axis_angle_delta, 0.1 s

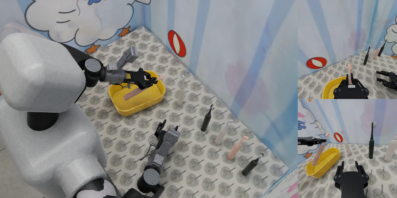R 379 -58 103, 81 53 -25, 46 -84 -28, 46. L 427 111 187, 81 -40 -43, -46 -89 -4, 10. Camera 12 -403 1118, 32 42 -85, 80 -60 0

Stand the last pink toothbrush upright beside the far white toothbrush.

right position: -0.9 3.1 1.4; rotation: 0.53 0.31 0.79 6.3; gripper: 4.6
left position: -0.6 -1.4 0.9; rotation: -0.59 -0.67 -0.45 6.7; gripper: 0.0
